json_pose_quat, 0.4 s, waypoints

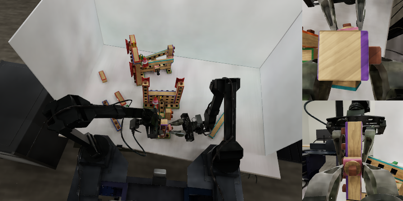R 148 -52 123, -21 96 20, 98 21 1, 30. L 138 -6 130, 4 -49 -87, -100 -5 -1, 43. Camera -197 31 996, 50 3 -87, 7 -100 1
{"right": {"position": [0.148, -0.052, 0.123], "rotation": [0.601, -0.395, -0.493, -0.490], "gripper": 0.030}, "left": {"position": [0.138, -0.006, 0.130], "rotation": [0.169, 0.701, -0.666, 0.188], "gripper": 0.043}}

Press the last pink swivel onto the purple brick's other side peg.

{"right": {"position": [0.143, -0.050, 0.127], "rotation": [0.592, -0.400, -0.505, -0.484], "gripper": 0.000}, "left": {"position": [0.139, -0.011, 0.133], "rotation": [0.174, 0.702, -0.663, 0.193], "gripper": 0.000}}
